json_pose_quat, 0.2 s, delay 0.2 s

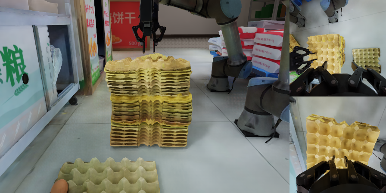R 477 311 354, -2 29 -96, -99 -14 -2, 36. L 473 494 431, -2 -26 -97, 0 97 -26, 87. Camera 443 1166 453, 6 -94 -33, -100 -6 0
{"right": {"position": [0.477, 0.311, 0.354], "rotation": [0.103, -0.749, 0.647, 0.102], "gripper": 0.036}, "left": {"position": [0.473, 0.494, 0.431], "rotation": [0.009, 0.000, -0.991, 0.130], "gripper": 0.087}}

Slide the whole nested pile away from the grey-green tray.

{"right": {"position": [0.466, 0.265, 0.383], "rotation": [0.141, -0.939, 0.313, 0.028], "gripper": 0.076}, "left": {"position": [0.492, 0.445, 0.418], "rotation": [0.008, 0.003, -0.991, 0.130], "gripper": 0.088}}
